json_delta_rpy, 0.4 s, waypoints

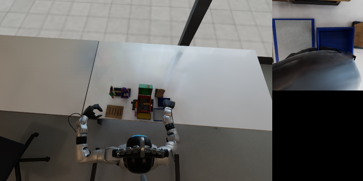R 363 -210 44, 6 26 -96, 100 -3 6, 3, tips -28 79 130, -25 85 122, -56 38 53. L 259 265 185, 3 -87 -49, 100 4 -1, 21, tips 29 68 127, 29 96 124, 58 42 50. Camera 26 15 1137, 40 1 -92, 3 -100 0

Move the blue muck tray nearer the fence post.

{"right": {"position": {"x": 5.8, "y": 1.6, "z": -28.7}, "rotation": {"roll": -0.5, "pitch": 1.6, "yaw": -1.6}, "grip": 0.00, "middle": {"middle_x": 0.0, "middle_y": 0.0, "middle_z": -0.1}}, "left": {"position": {"x": 0.0, "y": 0.0, "z": -0.1}, "grip": 0.28, "thumb": {"thumb_x": -0.1, "thumb_y": 0.6, "thumb_z": -0.1}, "index": {"index_x": -0.2, "index_y": -0.6, "index_z": -0.2}}}
